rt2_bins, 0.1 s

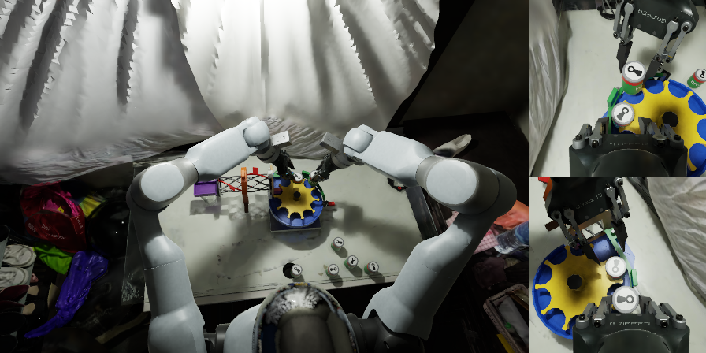R 536 -174 209, 18 29 -94, 85 -52 0, 40. L 553 -100 202, 0 -49 -87, -100 0 0, 46. Camera 14 46 1230, 46 -3 -89, -8 -100 0

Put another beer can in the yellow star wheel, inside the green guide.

0 128 128 128 128 128 128 255 128 128 128 128 128 128 143
